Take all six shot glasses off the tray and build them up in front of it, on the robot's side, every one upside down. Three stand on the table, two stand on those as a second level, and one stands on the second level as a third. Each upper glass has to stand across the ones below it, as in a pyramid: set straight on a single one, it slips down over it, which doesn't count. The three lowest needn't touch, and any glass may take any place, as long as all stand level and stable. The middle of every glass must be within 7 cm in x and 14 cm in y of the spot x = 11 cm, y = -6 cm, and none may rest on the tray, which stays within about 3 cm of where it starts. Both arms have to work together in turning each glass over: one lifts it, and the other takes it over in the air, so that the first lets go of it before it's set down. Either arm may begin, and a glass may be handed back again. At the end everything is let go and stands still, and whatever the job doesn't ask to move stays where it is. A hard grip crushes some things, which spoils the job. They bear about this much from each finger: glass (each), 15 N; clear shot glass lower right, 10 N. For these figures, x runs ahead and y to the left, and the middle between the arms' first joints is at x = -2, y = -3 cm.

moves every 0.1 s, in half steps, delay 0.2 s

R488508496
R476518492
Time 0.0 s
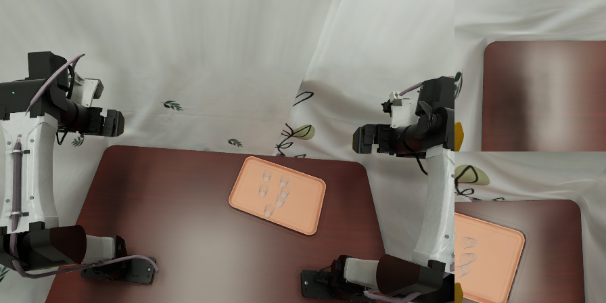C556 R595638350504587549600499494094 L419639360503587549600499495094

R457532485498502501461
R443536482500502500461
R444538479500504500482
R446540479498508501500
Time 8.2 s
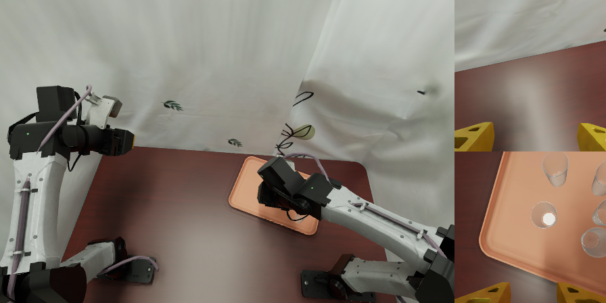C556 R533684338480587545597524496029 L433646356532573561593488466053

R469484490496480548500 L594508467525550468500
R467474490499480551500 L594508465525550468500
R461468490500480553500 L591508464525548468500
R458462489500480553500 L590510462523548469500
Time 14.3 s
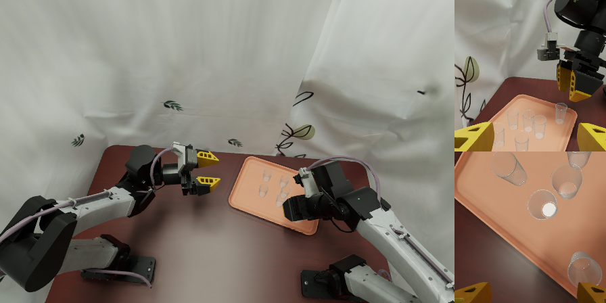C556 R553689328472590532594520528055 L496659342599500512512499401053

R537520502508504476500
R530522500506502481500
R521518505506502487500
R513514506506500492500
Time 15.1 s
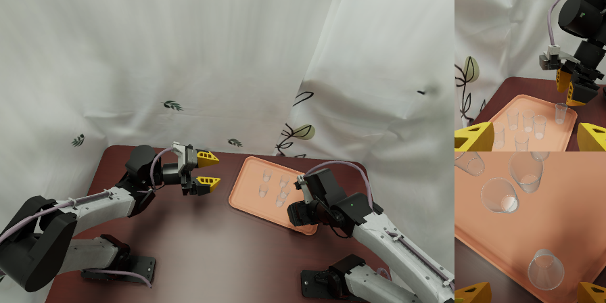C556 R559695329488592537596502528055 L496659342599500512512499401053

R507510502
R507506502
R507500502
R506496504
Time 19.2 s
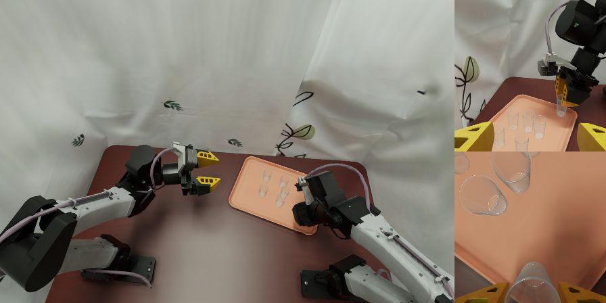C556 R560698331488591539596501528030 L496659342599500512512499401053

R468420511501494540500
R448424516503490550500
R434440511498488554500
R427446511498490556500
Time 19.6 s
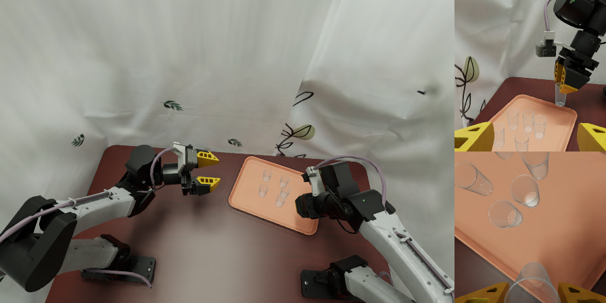C556 R559689332476589538596515525030 L496659342599500512512499401053

R422446514497492558500
R426448511495494559500
R427448509493496560500
R426450507491496560500
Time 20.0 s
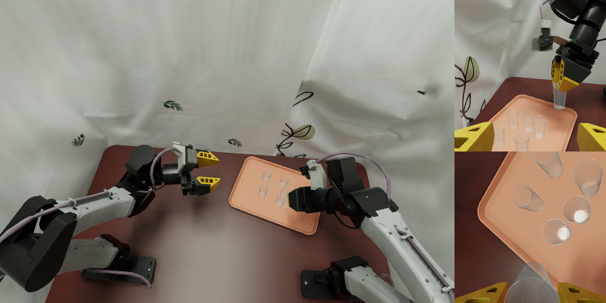C556 R549683334452580536587540527030 L496659342599500512512499401053

R429456502487496560500
R430462499484494557500
R429462497484494557500
R430462495482494557500
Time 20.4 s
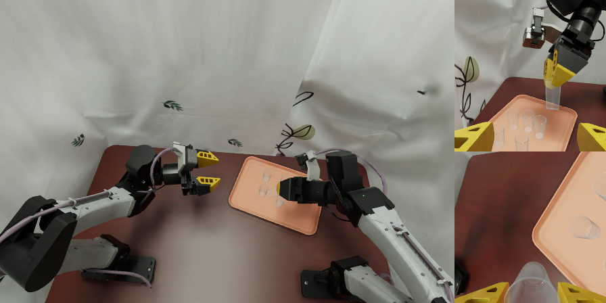C556 R539676339430561538571564528030 L496659342599500512512499401053

R429466491477492557500
R431470490475492555500
R433470492474492554500
R440476491471492550500
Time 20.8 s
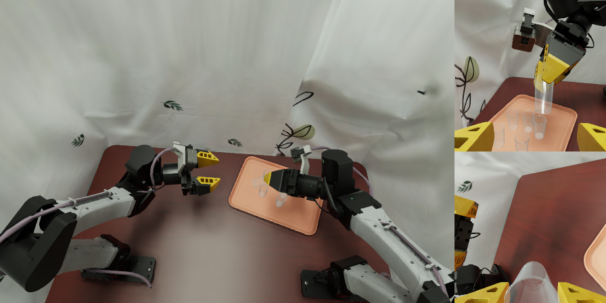C556 R528669342414536536548582530030 L496659342599500512512499401053

R457490492470494534500
R464496494469496528500
R465488497480496526500
R466486499483498525500
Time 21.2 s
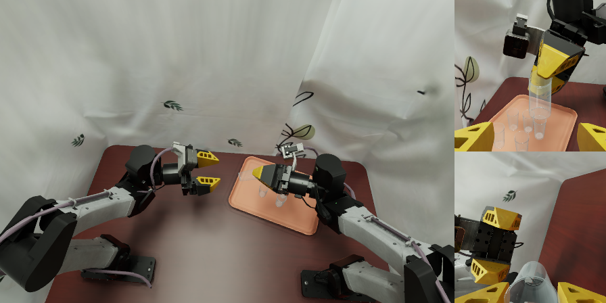C556 R519664343406514532523594526030 L496659342599500512512499401053

R471496502484500520500
R480500503486502514500
R483500506487502511500
R483494506491502512500
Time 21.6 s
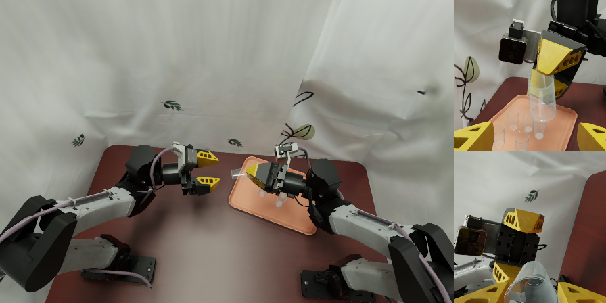C556 R515662343404503529510597523030 L496659342599500512512499401053

R481492507494502513500
R481494507493504511500
R482496509493504509500
R486496507494504508500
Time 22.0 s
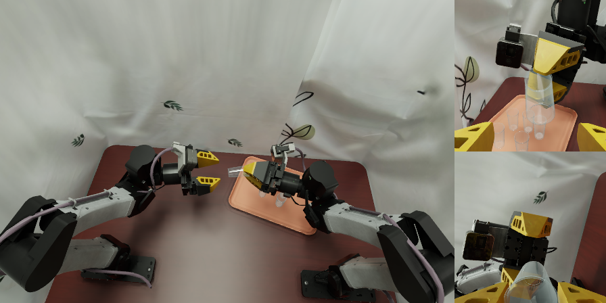C556 R513661343404497529504598521030 L496659342599500512512499401053

R489496506496504506500
R491498505
R493498505
R493498505
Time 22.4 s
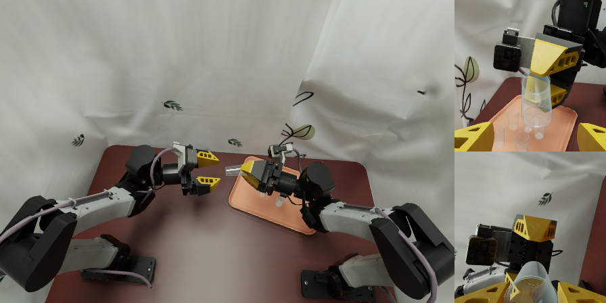C556 R511660344404495529500598518030 L496659342599500512512499401053

R494496502
R496496501
R497496503
R499496503
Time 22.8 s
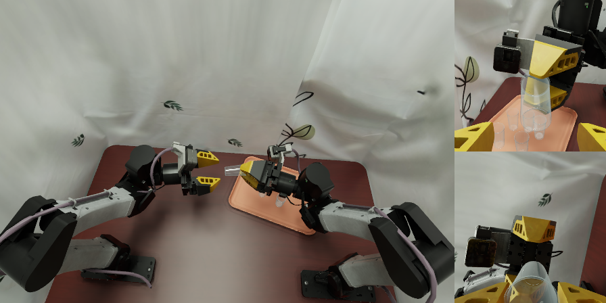C556 R511661344405495530500599517030 L496659342599500512512499401053

R499496503
R498496501
R498496501
hold
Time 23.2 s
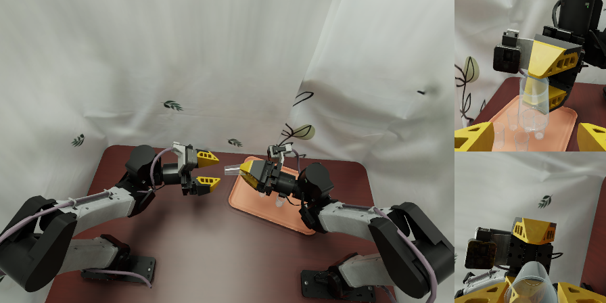C556 R510661344405495531500599517030 L496659342599500512512499401053

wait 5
L509502501
L518506502
R500496500 L530508506
L536506513
L531502515
L524498513
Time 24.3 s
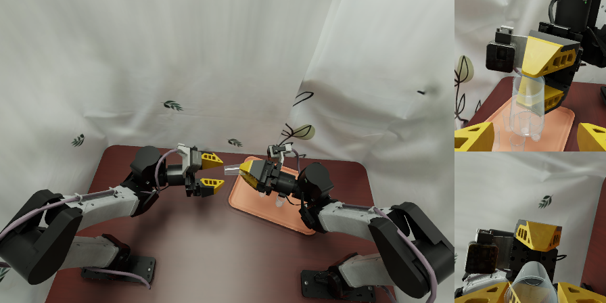C556 R510660344405494531500598517030 L499661341600500509509498400053

L512496511502494499484
L505494509502496499484
L503496508502496499493
L502496506
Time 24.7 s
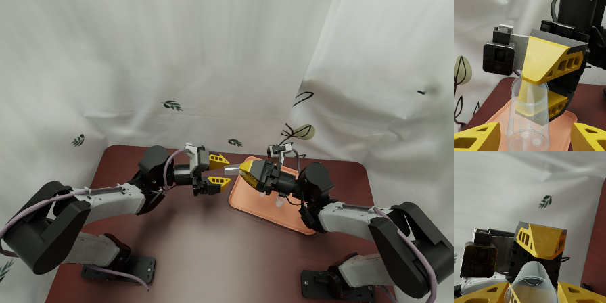C556 R510660344405494531500598518030 L503661342599500510510498401041

L502498506
L502498506
L501498504502498499486
L501498502502498499486
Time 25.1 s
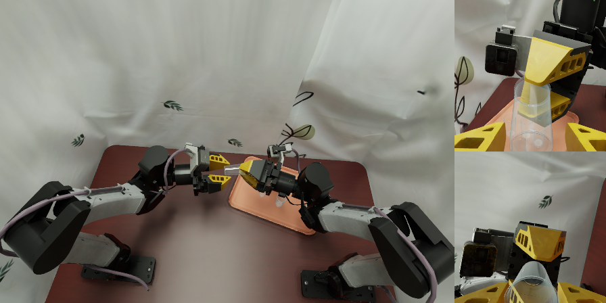C556 R510660344405494531500598518030 L503661343599500511511498401037

L501498502500500500494
hold
hold
hold
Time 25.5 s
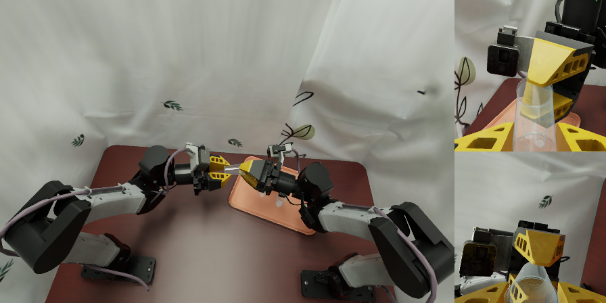C556 R510660344405494531500598518030 L503661343599500512512499401025

R500498500500500500540
R501498502500500500540
R509498501500500500520 L493502498
R516500503 L486506496
R530502500496502495500 L471508491498500507500
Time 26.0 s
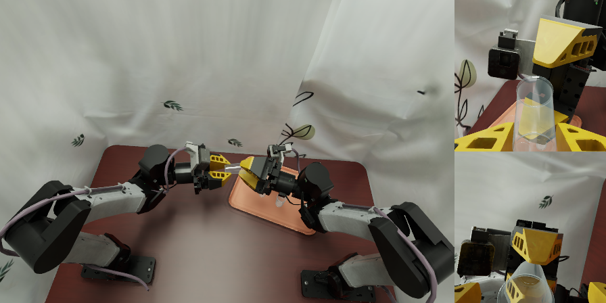C556 R510660344405494531500598518069 L503660343599499512512499401025

R543506502492506490500 L459510487498502513500
R542508500488512483500 L462512471504504524500
R534516501485516476500 L472520457507508532500
R525518504484520472500 L488518449515512537500
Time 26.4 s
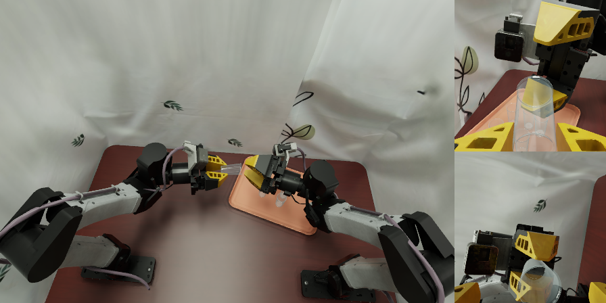C556 R515661345406500534505599512070 L500663343599508513514494401025

R520508516489526470500 L497514450521512537500
R518508521489528470482 L504518452525510540500
R515512524489530468482 L504526458523506541500
R514518523486530467491 L504530463522504543500
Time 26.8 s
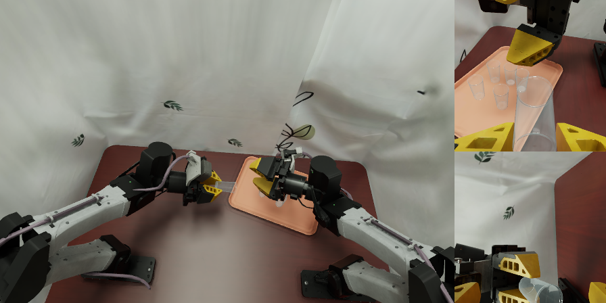C556 R519666344411523540523597494066 L497670333594533506509492401025

R515518524486530465500 L501534466518502545500
R517518524486532465500 L500536468516500545500
R517518526484532465500 L500538470512500547500
R517528526480532462500 L500544470510498547500
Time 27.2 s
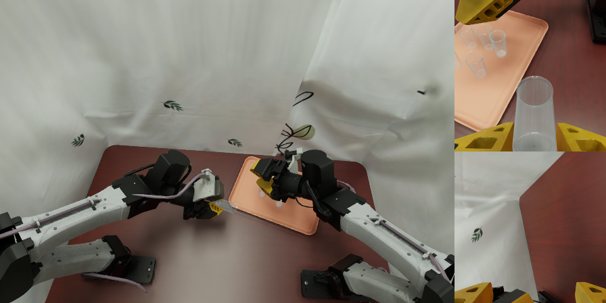C556 R521671345424546546540589478053 L498677323582557502503498400025

R519532525477534464500 L500548468509498550500
R519532523477534464500 L500546468507496550500
R519530523477536466500 L500544470506494549500
R519530523477536466500 L499536479506492547500
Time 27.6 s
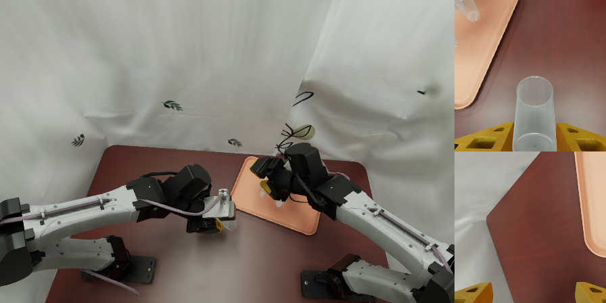C556 R524675347444569546555573459053 L499685314559581500497502400025

R521530522477536466500 L499532485504492547500
R520530521477536464500 L501522496504492547500
R517532519477536464500 L504518499504494547500
R517532519477536466500 L504516499503496545500
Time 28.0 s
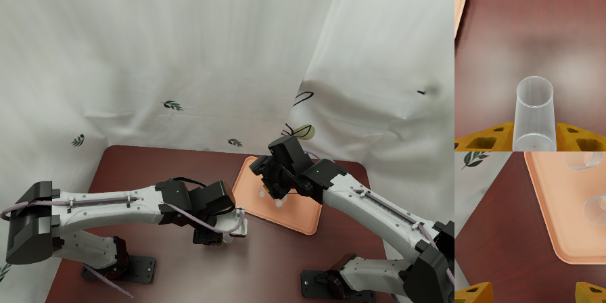C556 R526679348463583541561555443053 L499690309536593500494502400025

R517532519479536465500 L506516498503496545500
R519532517479536465500 L503522497502496537500
R516532516479536463500 L503526497504496530500
R516534516479534463500 L499534496503496520500
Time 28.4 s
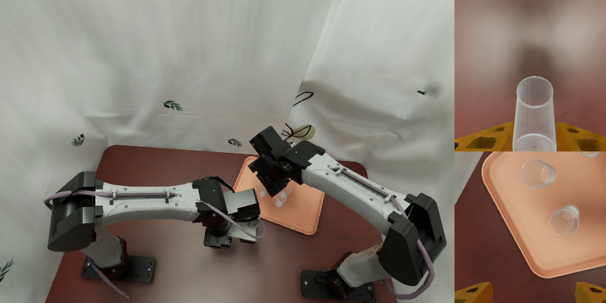C556 R528683349487594531561532428053 L500693308509600500492501400025

R514534516481534464500 L501540496502496512500
R514536514482532468500 L499540496502494506500
R515540512485528469500 L496540495501494504500
R510542509492520477500 L485534493500494506500
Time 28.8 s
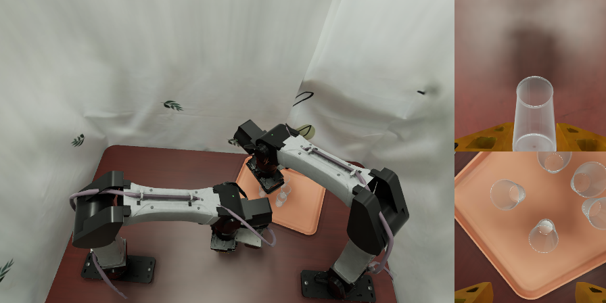C556 R530687351509598516554509416053 L502697307499600501492501400025

R508542506497514484500 L475530494500494511500
R510536503499510490500 L475526496499496509500
R509532501499508492500 L477524495499496509500
R510534499499506490500 L477522495499496509500
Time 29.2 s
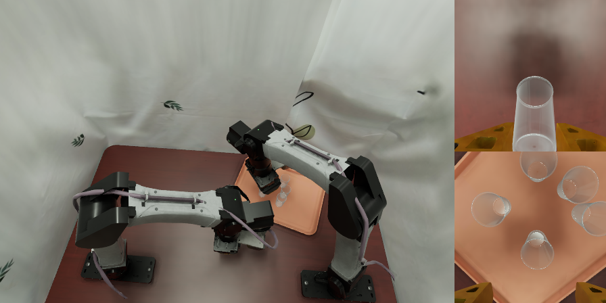C556 R531692352519598509547499412053 L503699307501600502492502400025

R511540496499506490500 L477520495499496509500
R513544495499506490500 L483516495498496507500
R516546490496504489500 L490510497
R518542490495504487500 L496506499
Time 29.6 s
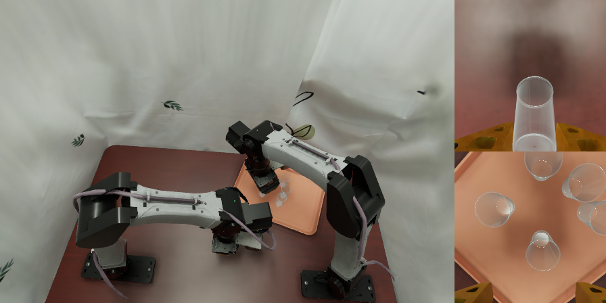C556 R531693353519598511546501411053 L501701306498600502493502400025

R516538490493504487500
R516534490496504489500
R516530490496504489500
R516528490497504491500
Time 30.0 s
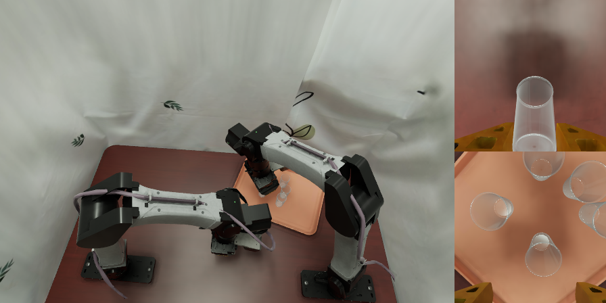C556 R531695353519598510546500411053 L500702306497600502494501400025

R516528490497504491500
R512524492497502492500
R507514495498502494500
R503506497
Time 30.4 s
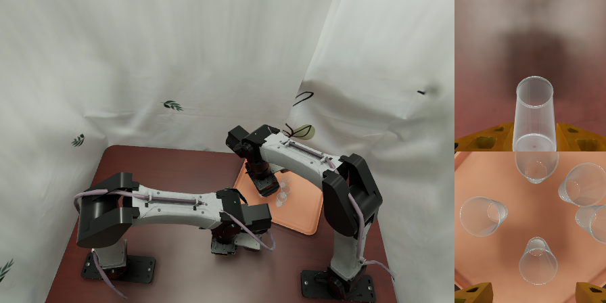C556 R532698352522597509545498411053 L500702306497600502494501400025

hold
hold
hold
hold
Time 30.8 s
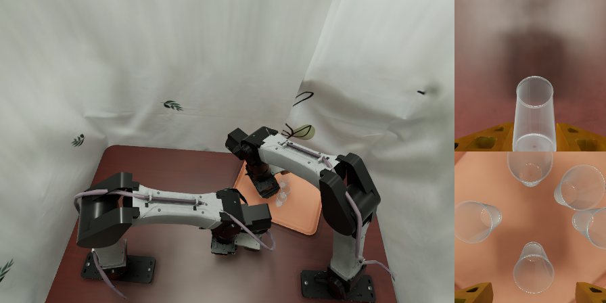C556 R533699351524597508544497410053 L500702306497600502494501400025

R501508502 L499504498
R501516502 L499512498
R503528503 L499520496
R505536502 L498526494
R506536500 L498524494
R506532500 L498518494
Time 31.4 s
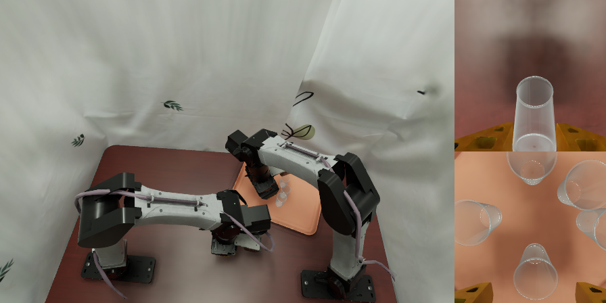C556 R532702352523597509544498410053 L501705306498600502494502400025

R505520502 L498510494
R503514503 L501508496
R503506503500500500489 L498508494
R505504502500500500489 L498508494
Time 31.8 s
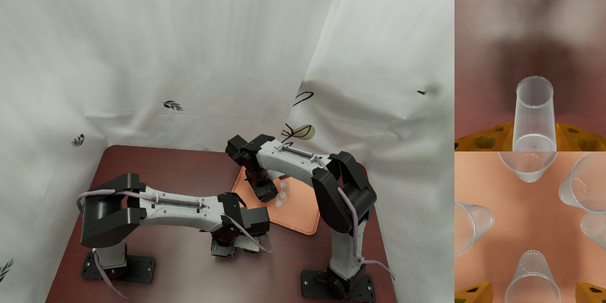C556 R533707351524597509544497410053 L500707306497600502494501400025

R505502502499500498495 L498508494
R503500503 L498508494
R503500503 L498508494
R501500504 L498508494
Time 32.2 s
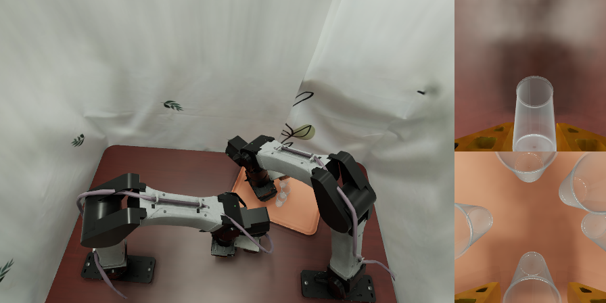C556 R533707351524597508544497410042 L500707306497600502494502400025

R501498504500500500486 L498508494501500502527
R501498504500500500486 L498508494501500502527
R499498504501500502494 L497502497501500502513
R497498503 L502496499
L503494501
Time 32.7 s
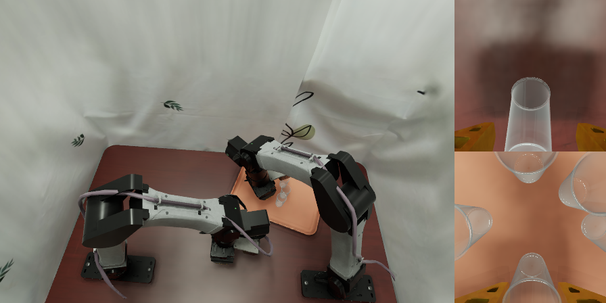C556 R533707351524597508544497410030 L500709305496600502494501400052

L503494501
R491468512504498505500 L516468503501500491500
R482436521510498509500 L530440506503500484500
R480408522513498512500 L532420508503500478500
R484392516514496514500 L535404509503500471500
R490388508515490520500 L522416509502498463500
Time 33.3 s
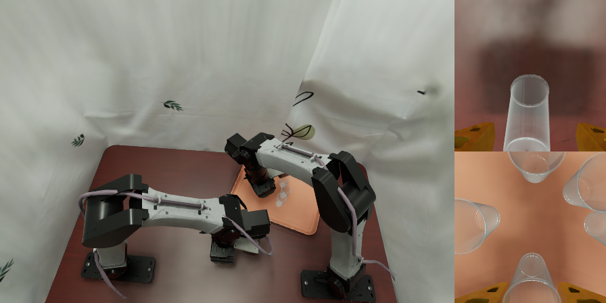C556 R532704353523597509545498411030 L500707305497600502494501400052

R489392506520484527500 L512434511503498459500
R488414496522476533500 L497456510500498458500
R488436489521472535500 L484472508497498461500
R493462479518468534500 L482480509495500461500
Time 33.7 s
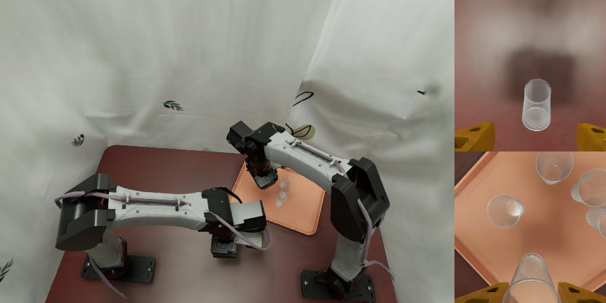C556 R530690354515597518549509413030 L504696306515599505495506400052

R493478475516468533500 L483478506495500461500
R492484471515466531500 L482476510495502461500
R489482470516466533500 L483474512495502461500
R486476473516464535500 L486466522496502459500
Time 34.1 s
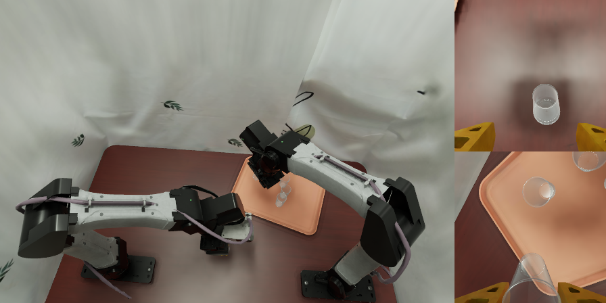C556 R528684353493594532557530424030 L501694309536593506500506400052

R483472476519464536500 L488460527497504456500
R479468478520464538500 L491454529499506454500
R478470474519462536500 L490454527499508454500
R477470472519462536500 L492454524499508456500
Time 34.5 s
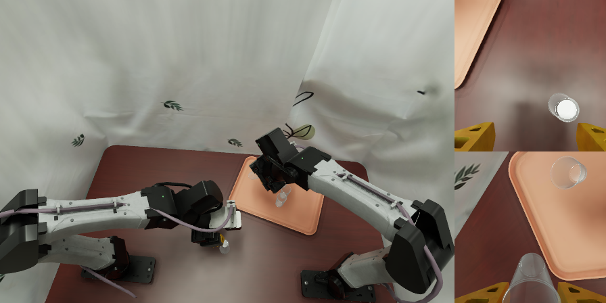C556 R525681352471586541561550438030 L499690314556582508506506400052

R476470473520460538500 L492454524499508456500
R475468471520460538500 L493454522499510454500
R474468469521460537500 L493454522499510454500
R474468467522460539500 L492454520499510454500
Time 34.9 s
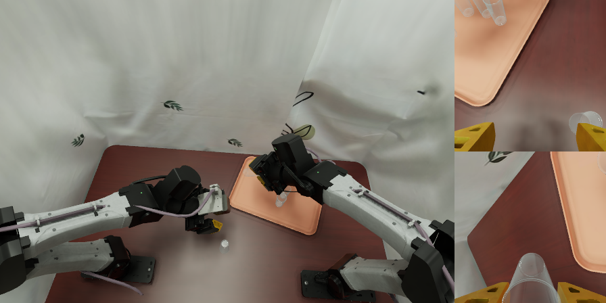C556 R522677352449573546558569455030 L497683322574566511510505401052

R475468466522458539500 L491452518499512454500
R477470464520458538500 L491452516499512454500
R474470462520458538500 L490452514498512452500
R473468461521458537500 L488456513496510453500
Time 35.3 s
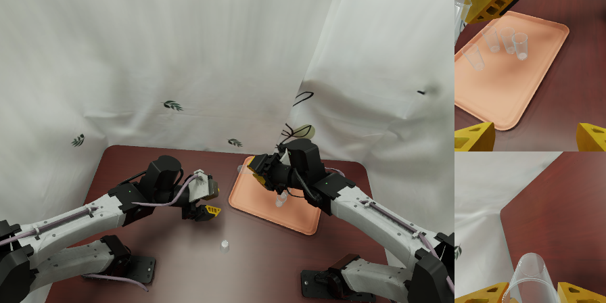C556 R519673351429554546548584475030 L496677330588545514513505401052

R475468460521458537500 L488462513491510456500
R477472459520456538500 L488470513486510460500
R479482459516458533500 L488474513485510463500
R486498460504466522500 L489488504481508477500
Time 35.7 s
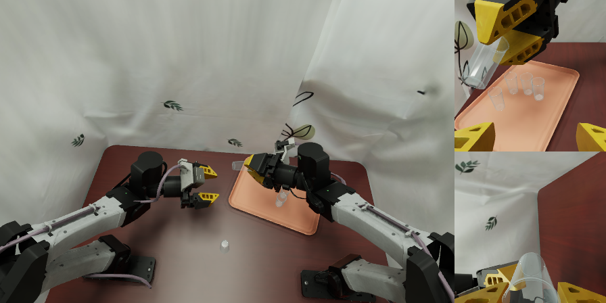C556 R515666350413529540531595497030 L495668336597518516514509401052

R489498462500470519500 L497496503479508488500
R491492467505472520500 L502488506486506490500
R492494471504474518500 L504482511492504490500
R495502472498476513500 L503480514495502491500
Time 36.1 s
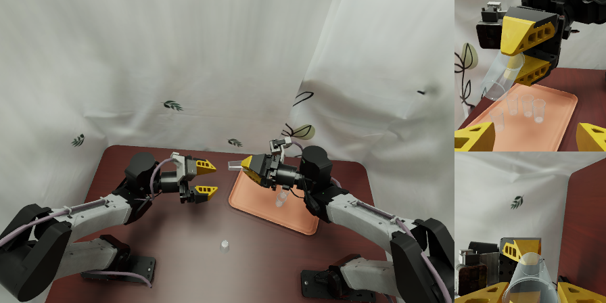C556 R512662348405513529517598511030 L494665339599504513513502401052

R498506475494482508500 L501482510498502494500
R498502477496484508500 L504478511
R499498479499484509500 L507474513
R499498479501484510500 L510468516505502496500
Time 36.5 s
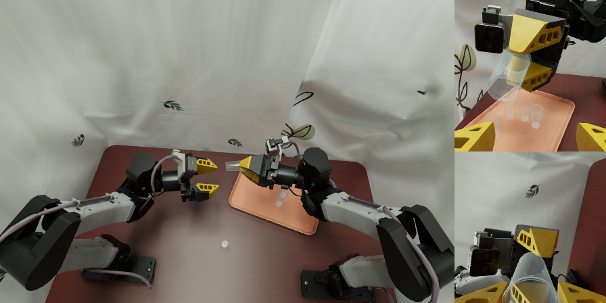C556 R510661346403504522508598516030 L495665340599502512513497401052

R499502479499484509500 L512468515505502496500
R502506480496486506500 L508474512505502496500
R502506482495490504500 L506478511
R505506483496492501500 L503478509
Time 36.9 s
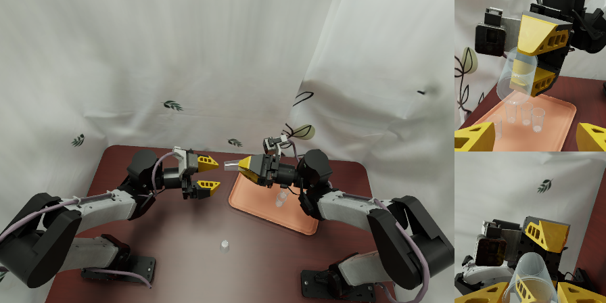C556 R509659346402498517501598520030 L496663341599501512513497401052

R505506485496492499500 L503476508508500497500
R504506486496494499500 L503476508508500497500
R504506486496494499500 L503476508508500497500
R502504489 L502478506508500497500
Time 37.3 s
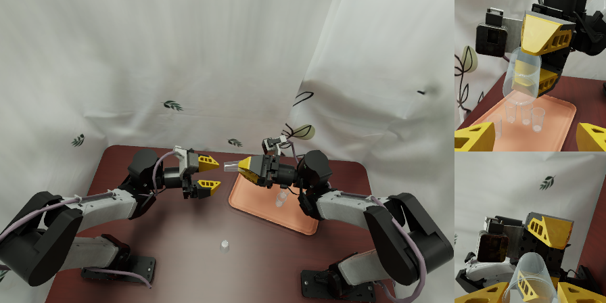C556 R509659345401497516500598520030 L496664341599502512513496401052

R502500493 L501486502
R503496497 L500492500
R501496497 L499494498
L499494498
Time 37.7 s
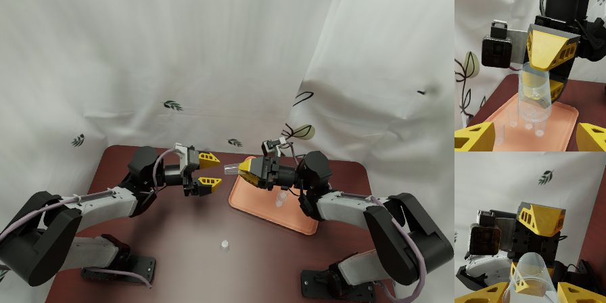C556 R510660344401497514500598517030 L496661342599501513513498401052

hold
R500496500
R500496500
hold
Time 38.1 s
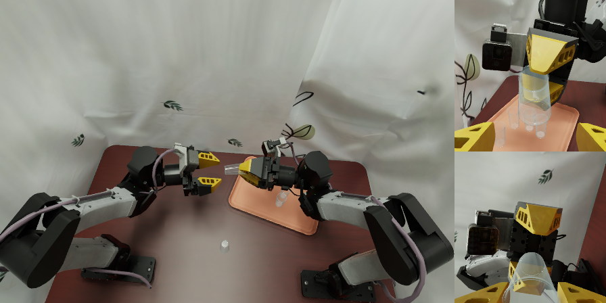C556 R510661344401497513500599517030 L496661342599500512512499401052

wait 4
L509498501
L518496502
L529496505
L537504508
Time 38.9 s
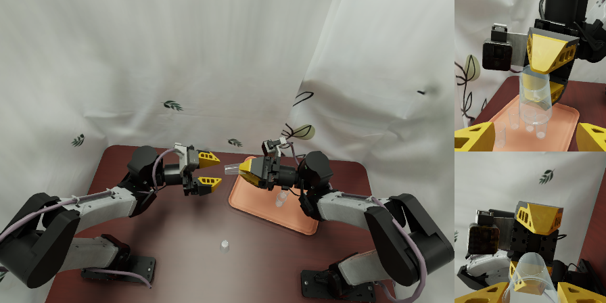C556 R510660344401497513500598518030 L497660342599500512512500401052

L534510511
L526512514496494501500
L515510514496494501485
L508510512496494501485
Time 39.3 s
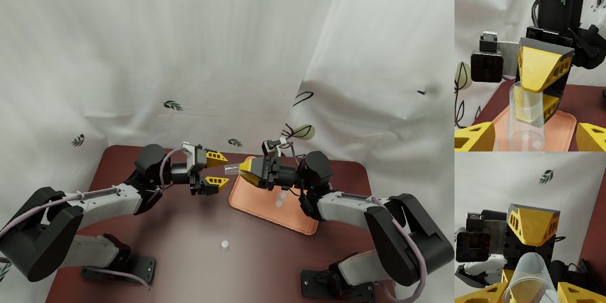C556 R510660344401497513500598518030 L502659341600499509509500400052

L505510509498496501493
L505510507
L505510507
L505510507
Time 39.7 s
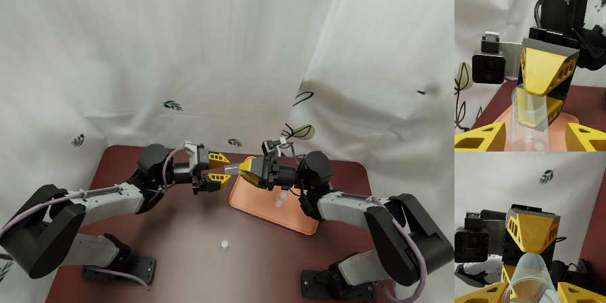C556 R510660344401497513500598518030 L503659342599499510510500401037

L504508505498498501486
L501504504498498501486
L501502502498498501494
hold
